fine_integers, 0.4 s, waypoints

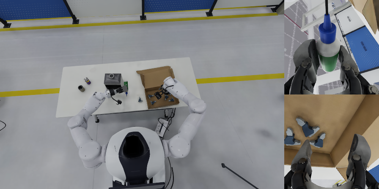R 519 -288 98, 13 9 -99, 86 49 16, 70. L 530 61 215, 25 -97 -7, 41 17 -90, 36. Camera 2 -45 1335, 38 -3 -93, -8 -100 -1
51916,-28800,9802,15398,26466,2185,7009,53035,6088,21502,2009,19899,-17544,3613

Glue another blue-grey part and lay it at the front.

52977,-34358,7056,8887,29474,454,7030,53030,6081,21503,1995,19892,-17546,2246
